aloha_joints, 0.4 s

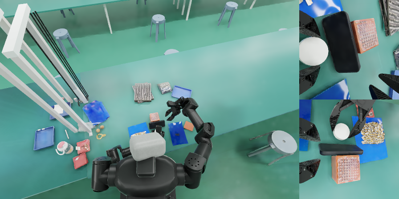R joints -61 -35 63 -57 -7 3 83, 515 -182 125, -17 50 -85, 98 19 -9, 40. L joints -27 9 -71 -88 66 17 68, 423 -102 31, 70 -9 -71, -13 -99 0, 63. Camera -81 -15 1375, 54 -1 -84, -1 -100 0
[-0.479, 0.154, -1.240, -1.533, 1.151, 0.304, 1.182, 0.69, -1.070, -0.606, 1.106, -0.988, -0.129, 0.048, 1.446, 0.43]

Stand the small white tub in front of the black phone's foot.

[-0.503, 0.145, -1.261, -1.493, 1.167, 0.277, 1.162, 0.25, -1.070, -0.606, 1.106, -0.988, -0.129, 0.048, 1.446, 0.43]
